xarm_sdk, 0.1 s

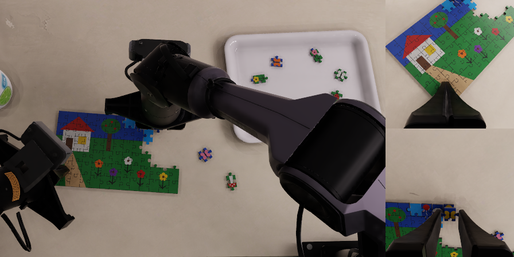R 239 -16 24, 1 -1 -100, 0 -100 1, 23. L 150 136 15, 33 -41 -85, -74 -67 3, 0. Camera -6 4 836, 28 -9 -96, 2 -100 9
right.set_servo_cartesian([238.8, -15.5, 24.2, 179.2, -0.5, 0.2])
right.set_gripper_position(196)
left.set_servo_cartesian([149.5, 136.4, 15.3, 177.9, -31.8, -46.7])
left.set_gripper_position(0)

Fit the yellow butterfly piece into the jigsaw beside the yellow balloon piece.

right.set_servo_cartesian([240.3, -16.3, 25.3, 179.8, -0.5, -2.3])
right.set_gripper_position(145)
left.set_servo_cartesian([144.3, 142.1, 10.3, 178.1, -29.8, -46.8])
